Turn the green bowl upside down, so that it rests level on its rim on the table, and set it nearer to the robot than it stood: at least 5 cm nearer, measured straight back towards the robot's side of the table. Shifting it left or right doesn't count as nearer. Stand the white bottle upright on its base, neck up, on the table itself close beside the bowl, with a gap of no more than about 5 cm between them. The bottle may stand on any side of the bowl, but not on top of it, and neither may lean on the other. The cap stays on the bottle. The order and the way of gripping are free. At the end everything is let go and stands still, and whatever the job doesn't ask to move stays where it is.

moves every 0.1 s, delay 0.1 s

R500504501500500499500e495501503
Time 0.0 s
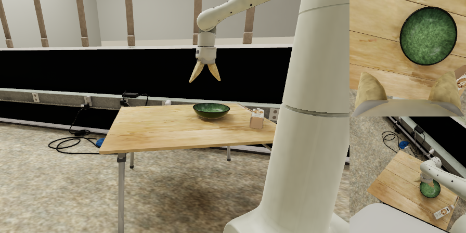C518 R535538488500600497406499465150e602422444

R498515503498501496500e483505510
R496531506497503492500e464510519
R494545508497503487500e444516525
R492550509498503484500e427520524
R489550509499503481500e413522518
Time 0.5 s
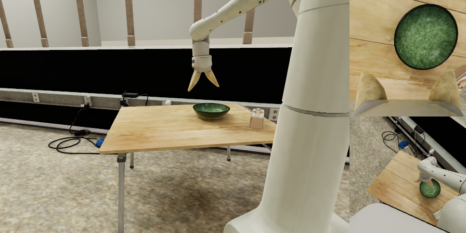C518 R534552492516599494405513470150e583426449

R487546511502502479500e404524508
R485537512506501479500e401525496
R483526513509500480500e405524484
R480515512511500483500e413522475
R479506510511499486500e426520471
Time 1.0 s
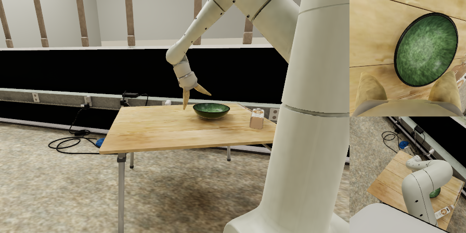C518 R528568499548588503414547478150e543436448

R482501508509498489500e444516473
R488500505506499493500e465511482
R495500502503500497500e485505492
hold
hold
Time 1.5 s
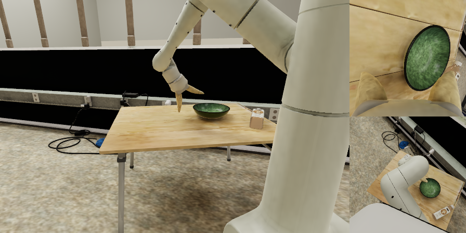C518 R522567502556582512420557482150e524441440

hold
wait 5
R503506501500500500460
R506511501500500500460
R509513502500500500460
R510513502499500500460
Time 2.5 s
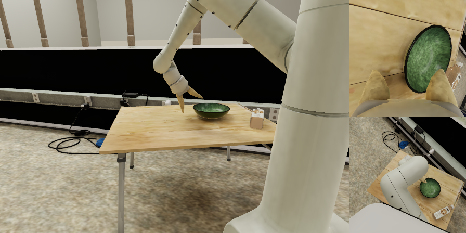C518 R524570502556582512420557482105e523443441

R510513502499500500460
R509514502500500500460e492507499
R509514501500500500460e490507497
R508512501500499500471
R507509501500499500487
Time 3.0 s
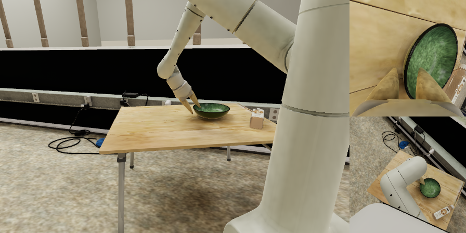C518 R528577503556582512420557482033e521446441

R506506501
R505506501
R505507501e493506498
R504506501e492505497
R502503501
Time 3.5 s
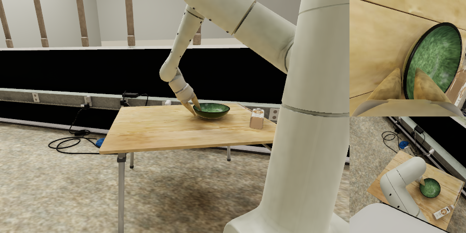C518 R531580504556582512420557482031e520448441

R500501500500500500469
R500500500500500500469
R501500500500500500483
R501500500500500500489
R501500500500500500489
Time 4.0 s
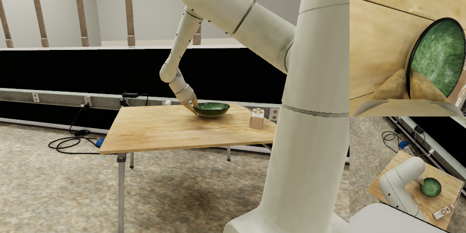C518 R531580504556582512420557482012e520447441

R500499501500500500489
R500494499499499505490
R501488497497499509490
R501483497497499512490
R499482498498499513490
R498482497498498512490e532471499
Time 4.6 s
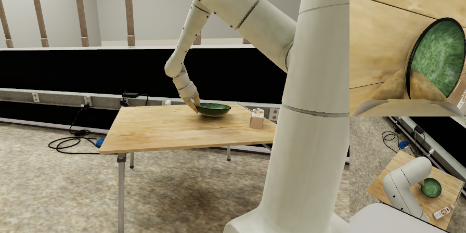C518 R531577502544589510414545478012e529439442

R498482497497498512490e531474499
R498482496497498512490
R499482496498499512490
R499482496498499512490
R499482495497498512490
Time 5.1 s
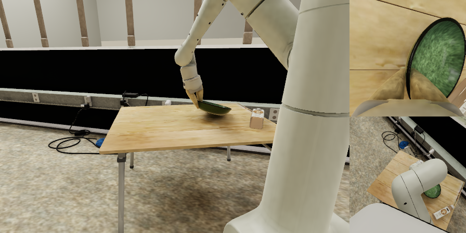C518 R531570499526596506408527472010e545428442

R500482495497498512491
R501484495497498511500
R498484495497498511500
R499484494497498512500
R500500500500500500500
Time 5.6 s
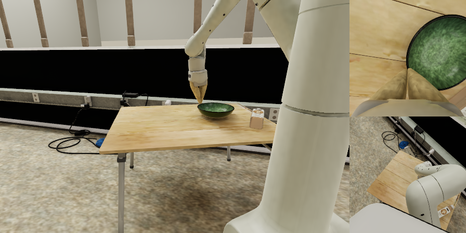C518 R531563496508600501406507466000e560422443

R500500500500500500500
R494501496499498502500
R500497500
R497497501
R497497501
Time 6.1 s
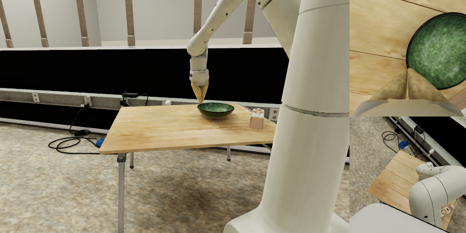C518 R532564496509600501406509466000e559423443

R497497501
R496499505503502494530
R495503509505504486530
R492508509506503481521
R493511508506502480500
R493511508505503481500
R494511509505503481500
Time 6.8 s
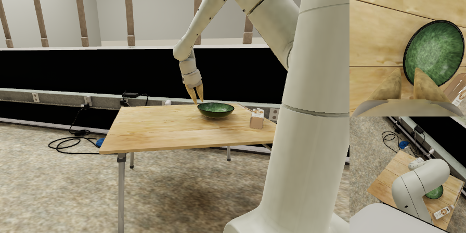C518 R530565501537592508411538476029e540429440

R498512509505503483500
R500514507504502486500
R502510505503501491500
R504510502501500496500
R506510501
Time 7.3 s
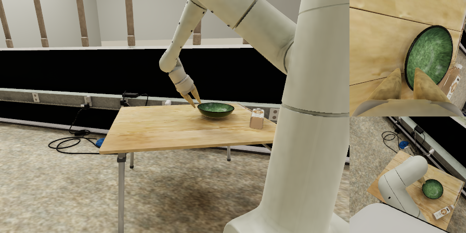C518 R530569504555583512419556482029e523441438

R507511501
R508511501
R508510501
R507510500
R506509500
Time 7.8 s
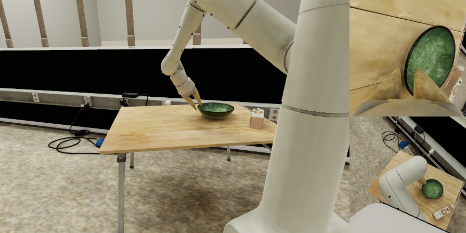C518 R532573505554583512419556482029e522443439

R506508500
R506508500
R505508500
R505507500
R505506500
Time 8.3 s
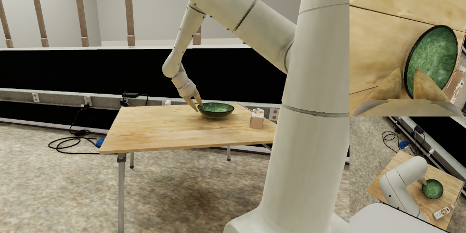C518 R533575505555583512419556482029e521444440

R505506499
R505507499
R505507500e493506498
R504506500e492505497
R504505500
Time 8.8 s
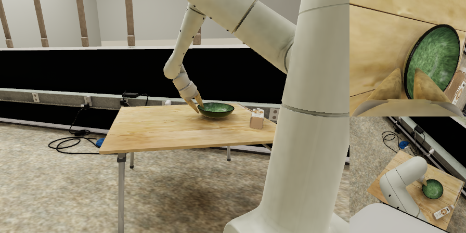C518 R535577506555583512419556482029e521445440

R504506499
R504506500
R504505500
R503504500
R503504500
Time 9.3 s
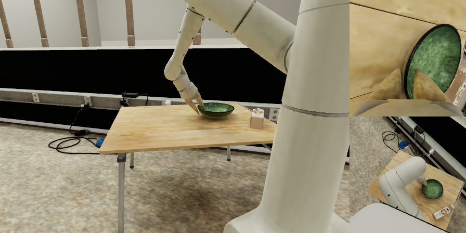C518 R535578505555583512419556482029e520446440

R503504500500500499471
R503503500500500499471
R503503500500500499484
R503502500500500500490
R502501500500500500491
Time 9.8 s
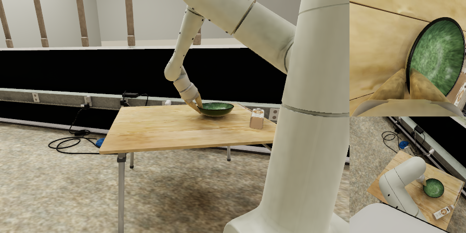C518 R536579505555583512419556482010e519447440

R502501500500500499491
hold
hold
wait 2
R500494500499499504491
R500488500498499507491
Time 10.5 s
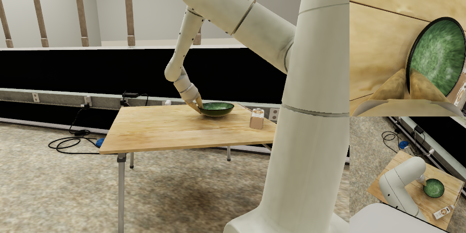C518 R536579505554583512419556481010e520446440

R499486500499500507491
R497490501500500504491
R497495500
R497496501
R498496501
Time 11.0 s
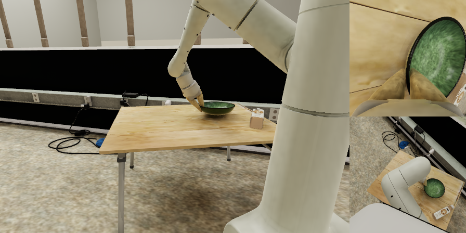C518 R537577505550586511416551480010e525442441

R497496501
R497496501
R498498501
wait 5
R500494500499499505491
R500488499497498511491
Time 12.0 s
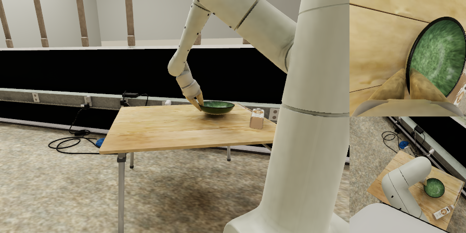C518 R536576505547588511415548479010e529439441

R501485500497498513491
R501485499497498513491
R500485498497498513491
R500485498497499513491
R500485497496498512491
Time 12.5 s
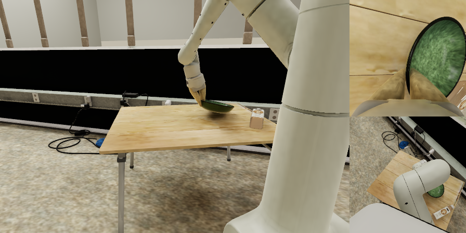C518 R536569505528596508408529473010e545429443

R500486495496498512491
R500486495497498512491
R500486494497498512491
R500486494496498512491
R500487494496498511491
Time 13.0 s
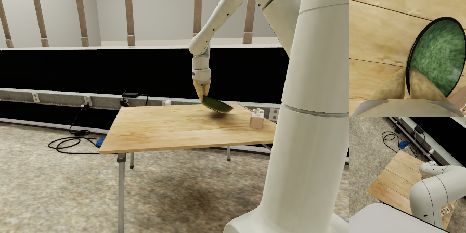C518 R536562501505600501406505466010e567422444

R499487495497499511491
R498486494497498511491
R499486494497498511491
R499487493496498511491
R498487493496498512491
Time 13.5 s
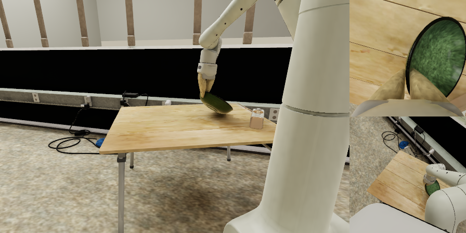C518 R535555497487599494409486461010e584419444

R499487493496498511491
R500488493496498511491
R499488492495498511491
R499488492495498511491
R499490492495498511491
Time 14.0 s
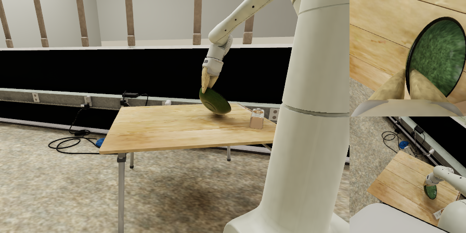C518 R535549492469594484416465458010e599420444

R500492490495499510491
R501494490494499510491
R500493490494498510491
R499494491494498510491
R499494490493498510491
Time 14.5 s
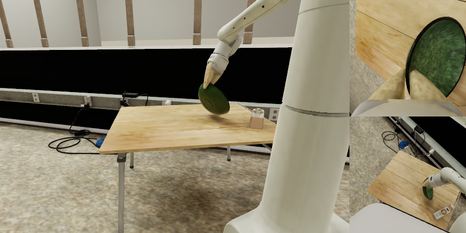C518 R535543487454585474427447457010e611423444

R499494490493498511491
R500495489493498511491
R500495489492498512491
R499496488491497512491
R499498488490497514491
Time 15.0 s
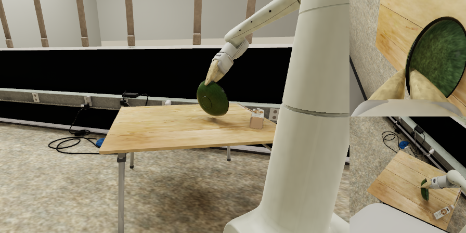C518 R535538480440570461442429460010e620430447

R498499487488497515491
R499502487487497515491
R498503488487497516491
R498505489486497516491
R498507491486498516491
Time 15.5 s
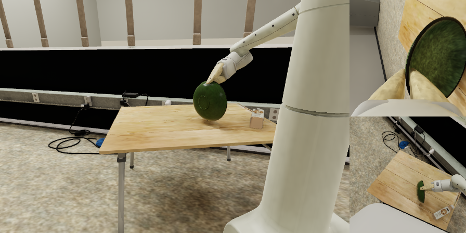C518 R535536474428542445468409473010e629445454

R502510497487499515491
R507510502488499514491
R509510507490500510491
R508510508492501507491
R508511508496501503523
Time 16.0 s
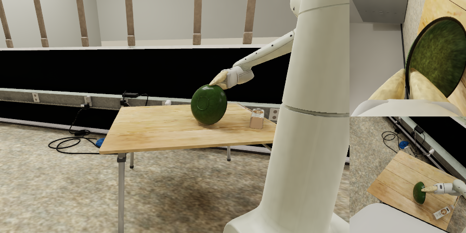C518 R539538475424517438489401487010e633461461

R509513508498501500523
R510513507499501499518
R509513507
R509513508
R509513508
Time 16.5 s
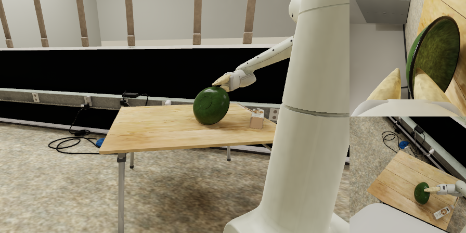C518 R544542479423517438489401488032e634465463

R509512507499500499500
R509512507
R508513507500501499519
R507514507500501499519
R507515506499501499511
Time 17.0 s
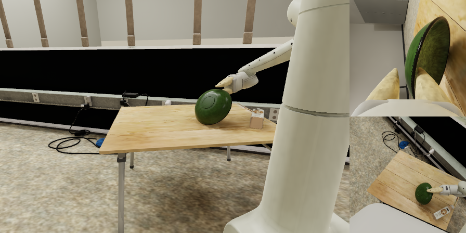C518 R549546483423519438487402486049e635468464

R507515506499500499500
R508515506
R507515506500501499500
R506515506
R507514506499501499500
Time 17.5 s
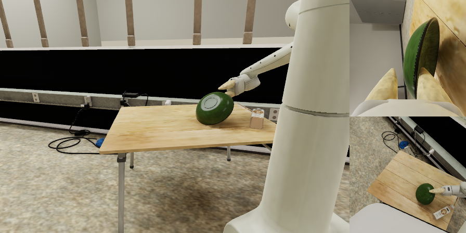C518 R553551487424521439486402485051e635472465

R507516505499500498520
R506517505500500498520
R504517504500500499511
R504517504
R505517504499500499500
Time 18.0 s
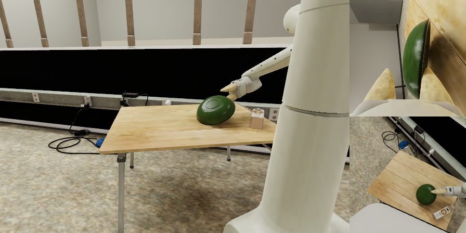C518 R557556490424523439484403484070e634475466

R505517504500501498500
R504517504
R504517505500500499500
R505517504500500498510
R505516505500500498510
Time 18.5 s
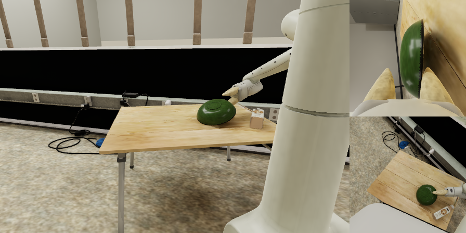C518 R561562493425526440481404482075e634479468

R506516505500500498505
R505517504
R507514505500501499500
R508511506
R509509508500500499500
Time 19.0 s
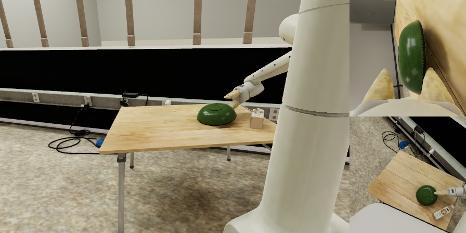C518 R565567496425529440478404480080e634483469

R510510508
R509508507
R508506506
R507505506
R505507503
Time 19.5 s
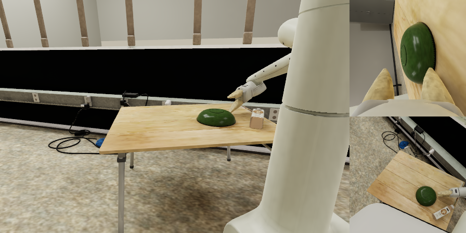C518 R570567501426530440478405479080e634486470

R505504503500501498500
R507500505
R508496507501501497500
R506491506502501496500
R503487504503501496500
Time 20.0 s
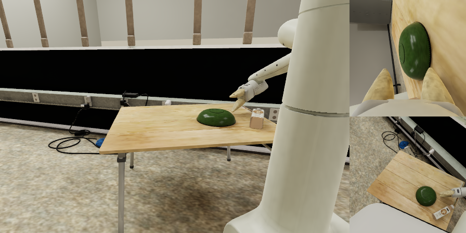C518 R574566503427534441474406478080e634484469

R502486503503501496500
R502487503503500496500
R501493502
R499498501
R498502500
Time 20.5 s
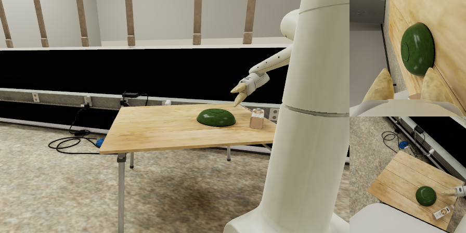C518 R575560504429540442470408474080e634477468

R498502500
R498501500
hold
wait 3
R501501499501500500500e501500499
R502501498504498501500e502497498
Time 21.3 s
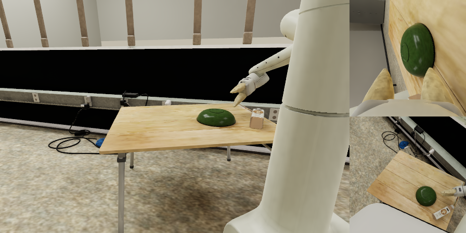C518 R575561504429540443469408474080e634476467

R504500496507496502500e503493496
R506500494511494502500e504489494
R508500491514491503500e506485492
R509499490516489504500e506482491
R511500489519487504500e507480489
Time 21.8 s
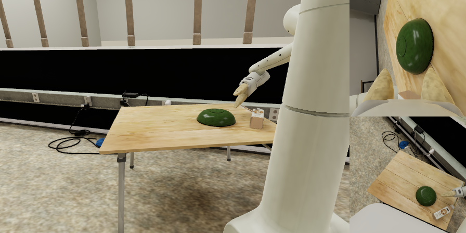C518 R578563500435549442479415451080e636471465

R513499488521484504500e508477487
R514498488522482505500e508476486
R515498488522480505500e507475485
R518498487523478505500e508474483
R518497488523476505500e508473481
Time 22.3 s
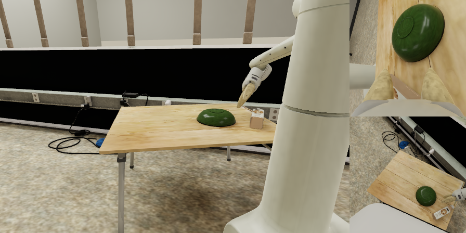C518 R585564493450568446509442419080e639459458

R519495489523474504500e508473480
R519495490523473504500e507473479
R519494491521472505500e507474479
R519494493519472504500e506476479
R518494494518473503500e506478479
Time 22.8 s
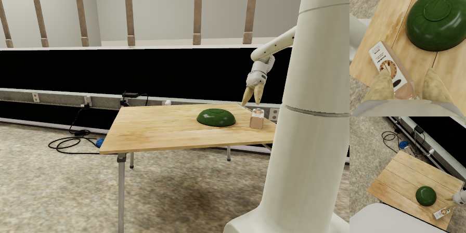C518 R596564488470584456556478420080e642447448

R517493495517474502500e506478479
R516492496515475501500e505480480
R513492497513477501500e504483482
R511493498510480501500e503486485
R510494499508485500500e502489488
